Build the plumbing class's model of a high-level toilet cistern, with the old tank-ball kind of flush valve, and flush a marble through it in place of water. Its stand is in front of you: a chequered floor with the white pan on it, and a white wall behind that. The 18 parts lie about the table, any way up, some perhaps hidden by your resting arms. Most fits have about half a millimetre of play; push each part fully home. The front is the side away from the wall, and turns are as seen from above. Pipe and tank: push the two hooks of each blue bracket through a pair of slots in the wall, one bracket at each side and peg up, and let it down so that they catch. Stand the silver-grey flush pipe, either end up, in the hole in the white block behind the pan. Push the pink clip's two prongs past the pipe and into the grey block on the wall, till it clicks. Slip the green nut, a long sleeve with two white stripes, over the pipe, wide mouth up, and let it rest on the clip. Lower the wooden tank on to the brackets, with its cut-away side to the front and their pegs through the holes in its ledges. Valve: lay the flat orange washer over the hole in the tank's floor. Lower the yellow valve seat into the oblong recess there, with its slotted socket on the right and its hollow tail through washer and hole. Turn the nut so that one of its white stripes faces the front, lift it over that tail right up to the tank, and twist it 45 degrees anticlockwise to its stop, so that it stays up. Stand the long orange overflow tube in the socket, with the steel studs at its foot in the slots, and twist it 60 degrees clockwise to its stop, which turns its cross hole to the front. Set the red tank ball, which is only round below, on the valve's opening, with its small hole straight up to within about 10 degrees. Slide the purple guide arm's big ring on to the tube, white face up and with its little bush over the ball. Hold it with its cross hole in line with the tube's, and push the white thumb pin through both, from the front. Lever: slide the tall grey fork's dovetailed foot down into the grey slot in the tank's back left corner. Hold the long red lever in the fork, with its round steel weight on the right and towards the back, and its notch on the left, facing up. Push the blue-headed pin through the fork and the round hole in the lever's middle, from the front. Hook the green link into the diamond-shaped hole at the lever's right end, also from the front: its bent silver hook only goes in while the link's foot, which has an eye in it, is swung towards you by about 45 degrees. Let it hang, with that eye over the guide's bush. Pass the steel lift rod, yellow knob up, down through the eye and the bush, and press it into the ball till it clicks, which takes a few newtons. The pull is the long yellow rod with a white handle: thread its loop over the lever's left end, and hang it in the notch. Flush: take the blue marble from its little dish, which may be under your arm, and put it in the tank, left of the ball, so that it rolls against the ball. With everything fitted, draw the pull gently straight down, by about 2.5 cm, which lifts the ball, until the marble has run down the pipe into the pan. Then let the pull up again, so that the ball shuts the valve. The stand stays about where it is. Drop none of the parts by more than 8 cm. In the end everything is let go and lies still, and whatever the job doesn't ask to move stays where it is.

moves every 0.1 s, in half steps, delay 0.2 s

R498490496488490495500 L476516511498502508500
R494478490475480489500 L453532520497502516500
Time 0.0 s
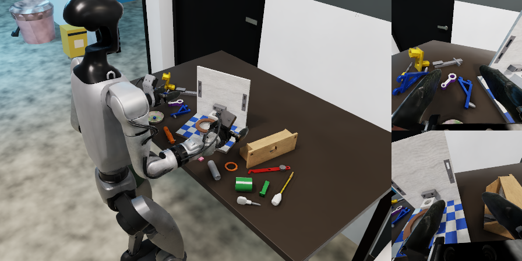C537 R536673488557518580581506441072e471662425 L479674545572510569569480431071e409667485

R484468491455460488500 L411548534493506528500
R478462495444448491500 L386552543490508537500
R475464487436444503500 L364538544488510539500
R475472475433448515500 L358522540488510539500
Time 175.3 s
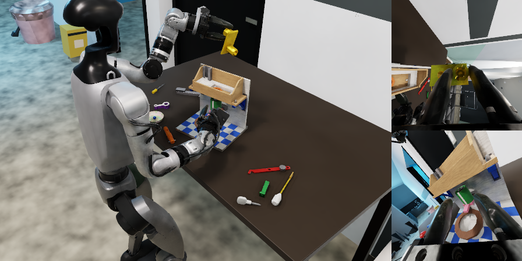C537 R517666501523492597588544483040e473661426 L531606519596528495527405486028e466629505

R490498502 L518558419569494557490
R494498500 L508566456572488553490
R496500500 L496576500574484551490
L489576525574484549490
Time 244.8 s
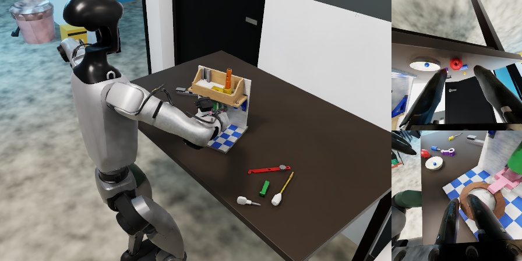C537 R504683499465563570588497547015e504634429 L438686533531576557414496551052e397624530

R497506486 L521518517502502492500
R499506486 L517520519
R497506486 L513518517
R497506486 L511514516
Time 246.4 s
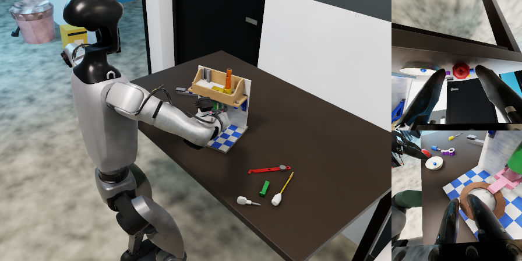C537 R504683499465563570588497547015e504634429 L443692538536574557416500554055e398629530

R499508486 L502500500500500500460
R499506486 L500500500500500500460
R499508486 L500500500500500500460
R497508486 L500500500500500500469
R499508486 L498500500500500500469
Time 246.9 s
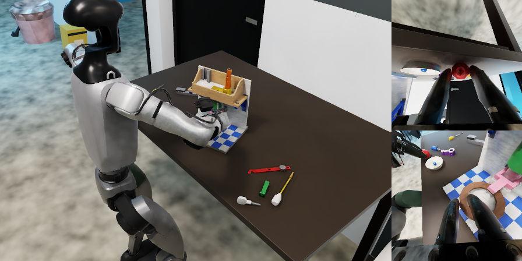C537 R504683499465563570588497547015e504634429 L444692538537574557416501554031e398629530

R499506486 L498500500500500500469
R497506486
R499508486
R499506488
R499506488
R499508486
R497506488
R497506488
R499508486
R500504494498500502516 L500488500
R500500500500500500516 L500476500
R502502500500502500513 L504452498
R506500502 L506434496
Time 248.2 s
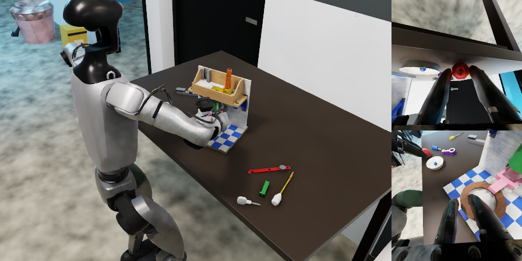C537 R503683499464563569588498548023e504634428 L443691539536574557416500554031e398627530

R510492494 L499434514502486500490
R511486487 L491444532506470502490
R515480481 L485436557510446500490
R519474477 L475422573514428495490
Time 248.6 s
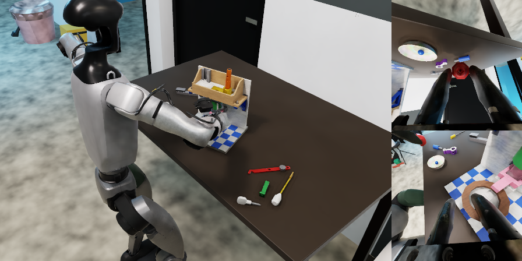C537 R503683498464564568588499548030e504634428 L442680541532573560413498549031e397619530

R519470477 L481418573511418485490
R519468481 L487422567507416480490
R508448506518498495500 L513430557501430468490
R499428526532496491500 L532436549498442460490
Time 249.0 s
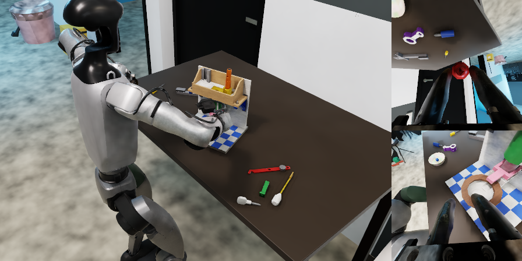C537 R505681493465565567588499547031e505631425 L439669552510567573401498515031e398615530

R484392545551490478500 L566430547493454442490
R476364551565486467500 L592418548493460430490
R472364547570484453500 L608408541489464424490
R474376541570486445500 L612406533485466425490
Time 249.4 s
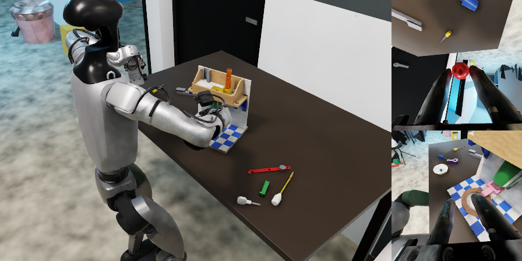C537 R503670496465556575585485550031e504628421 L446655561500568573407526475031e404617533

R495404532565500435500 L607412517475470431490
R515422523561512433500 L606410507471474433490
R543444512555528435500 L608406489465480437490
R560456503551540440500e481528477 L611406475461486440490
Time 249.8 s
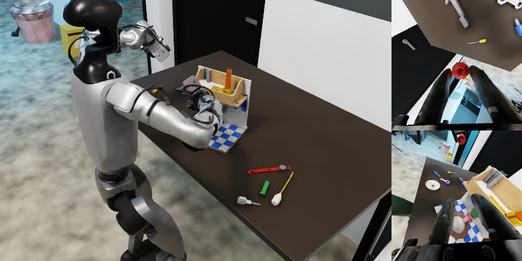C537 R501654502477535591571443540031e503627417 L467639565519572567432559456031e417615537

R571472487548552446500e475538475 L610410453455490444490
R577478475548560450500 L609418437450494450490
R563482465542556460500 L602432417446500460490
R546488462537548468500 L598450404443506471490
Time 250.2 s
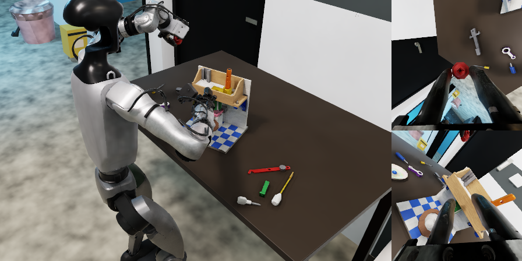C537 R509651502505515599556418510031e500631413 L485627561536576554453565440031e431610536

R527490467527536479500 L587478388439510483490
R515492475521526485500 L581498380438514493490
R505492486514514491500 L565524377438516503490
R498490494508504494500 L553540378440520509490e548498456
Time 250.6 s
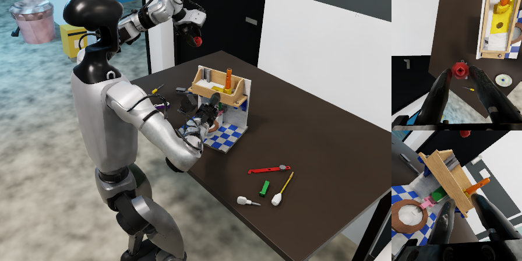C537 R519652496538491592536410476031e495639411 L505622541550584521459544420031e447605528

R498490498 L547560398450516508490e539514466
R498492498 L548576412458514508490
R498492498 L539566438472510501490
R496490498 L532546455480508497490
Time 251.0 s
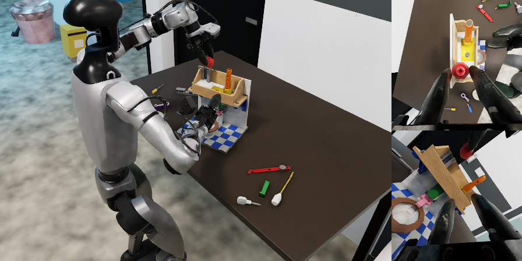C537 R519652495542487590533410472031e494640411 L514634522544589487451511414031e456608522

R498492498 L521528475490504494490
R498494500 L513524483496504494490
R500496500 L510506492500504494490
L510488490500504492490
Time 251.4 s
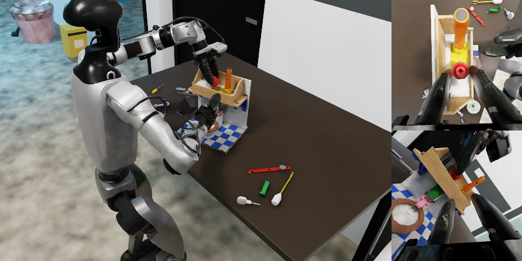C537 R519651495541486590533410472031e494640411 L518647516540588476449500414031e460615519

L510480492500504494490
L508480490500504494490
L508480492502504494490
L508480490502504494490
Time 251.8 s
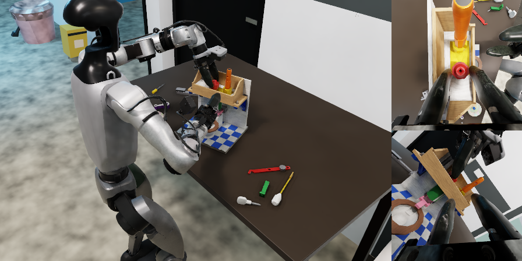C537 R519651495541486590532410471031e494640411 L518649516541588475449500414031e459617520

L506482492
L504488496
L502494496
hold
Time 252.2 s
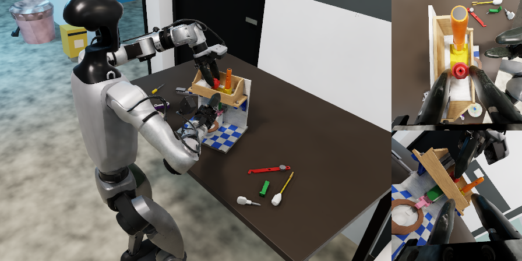C537 R519651495541486590532410471031e494640411 L519647515542587475447501415031e460616519

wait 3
L504504500
L510508500500500502490
L510508502
L504508506
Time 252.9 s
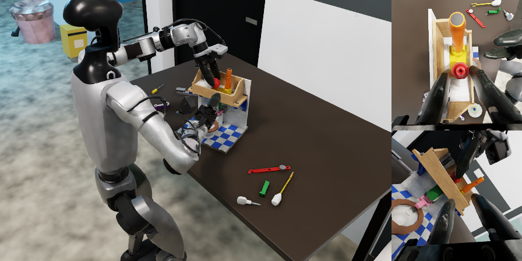C537 R519651495541486590532410471031e494640411 L519647514542587475447501415031e460616519

L500510506
L500510504
L500514504
L498512502
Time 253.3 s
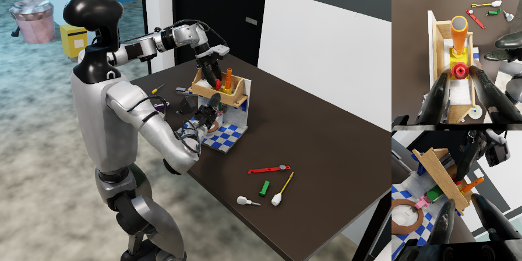C537 R519651495541486590532410471031e494640411 L520647514542587474447501415031e461616518

L498508502
L498506502
L498506506
L498506506
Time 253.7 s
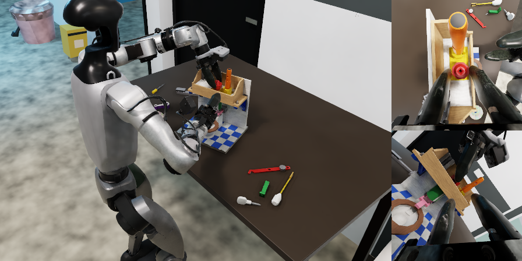C537 R519651495541486590532410471031e494640411 L520648513542587475446501416031e461616518

L498504504
L500504504
hold
hold
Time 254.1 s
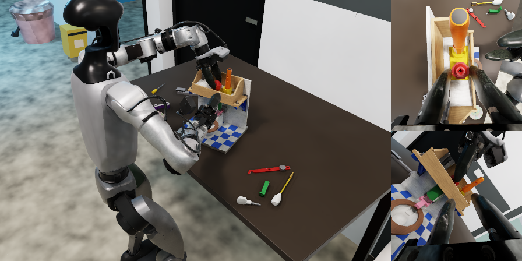C537 R519651495541486590532410471031e494640411 L520649514542587475447501415031e461617518

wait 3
L500502500
L500504500
L500506500
hold
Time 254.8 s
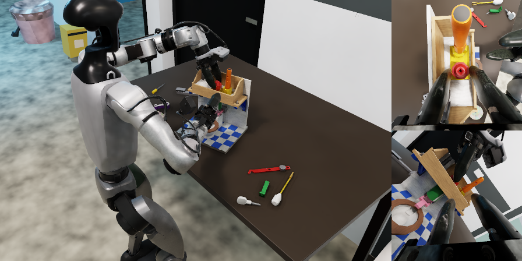C537 R519651495541486590532410471031e494640411 L520649514542587475447501415031e461617518

hold
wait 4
L500500500500502500514
L500500500500502500505
hold
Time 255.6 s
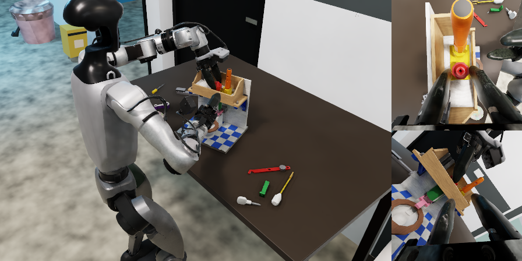C537 R519651495541486590532410471031e494640411 L520650514542587475447501415032e461617518

hold
hold
hold
hold
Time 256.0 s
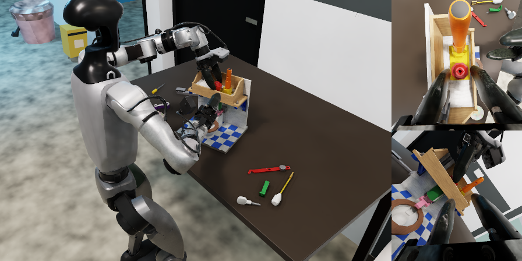C537 R519651495541486590532410471031e494640411 L520650514542587474446501416036e461617518

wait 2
L494488504
L488478507
L486468509
L484462509
L484462507
L484462507
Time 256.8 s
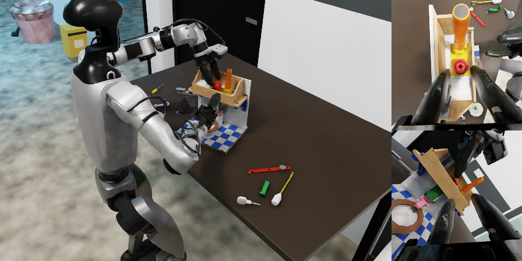C537 R519651495541486590532410471031e494640411 L519646516542587475446501416036e460616519

L490476502
L494488500
L498494500
L498494500
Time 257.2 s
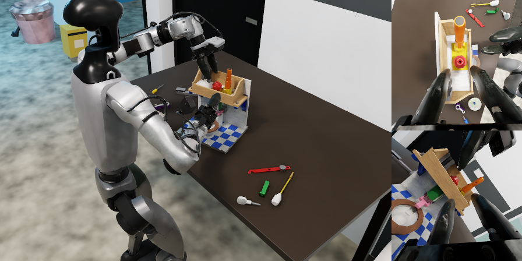C537 R519651495541486590532410471031e494640411 L516642517542587475446501416036e458613521

L500496500
L500496500
L500496500
L500496500
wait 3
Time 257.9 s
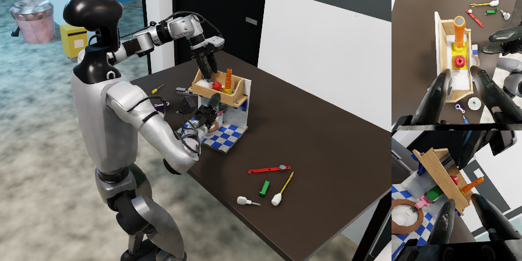C537 R519651495541486590532410471031e494640411 L516641517542587475446501416036e458613521

hold
L494484504498498494500
L488472509494498490500
L472458511485496479500
L458456510477494473500
L445470512473492467500
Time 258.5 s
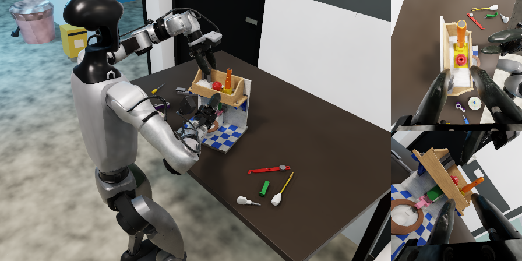C537 R519651495541486590532410471031e494640411 L515638519545586475448503415036e456612523

L438482509470494465500
L429506515477490467500e406574540
L425516521483484469500e399576527
L423534521489482476500
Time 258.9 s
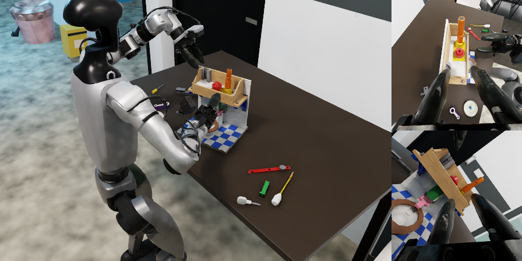C537 R519651495541486590532410471031e494640411 L504635524562571466455496411036e442622533

L427542523495480480500
L425552531501474486500
L426556535506470490500
L424562537510466496500
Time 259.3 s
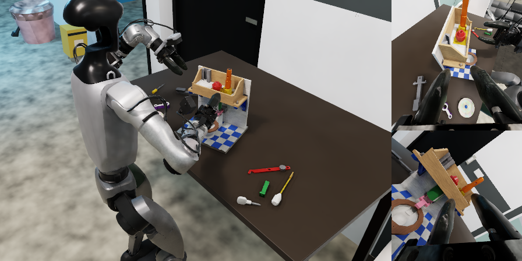C537 R519651495541486590532410471031e494640411 L490645529573562470467493406036e423636534

L420570542512464499500
L418580546512460501500
L416584554512458503500
L414586556510456506500
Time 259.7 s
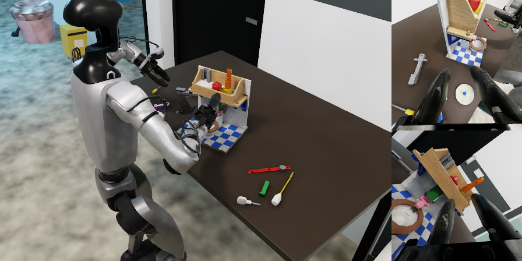C537 R519651495541486590532410471031e494640411 L474660534576563486487494401036e407647526

L415590558510454506500
L422584550506458506500
L432576539504464506500
L467556525504478504500
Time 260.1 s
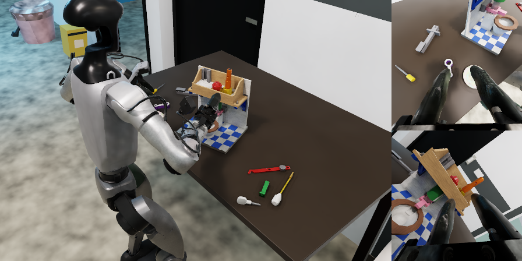C537 R519651495541486590532410471031e494640411 L460677543575566509515497401036e395654512

L499546516502490504500
L506530504e502500504
L498522496e494494502
L492512490
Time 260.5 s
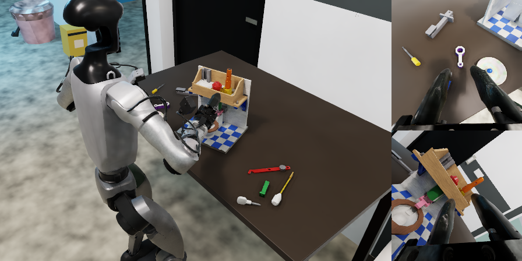C537 R519651495541486590532410471031e494640411 L456685548573566520528499404036e394657506

L492510490
L492510490
L492510490
L494506492
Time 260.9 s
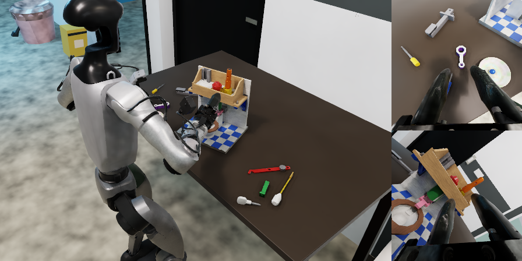C537 R519651495541486590532410471031e494640411 L456686548572566521528500404036e394656507

L498502496
hold
hold
hold
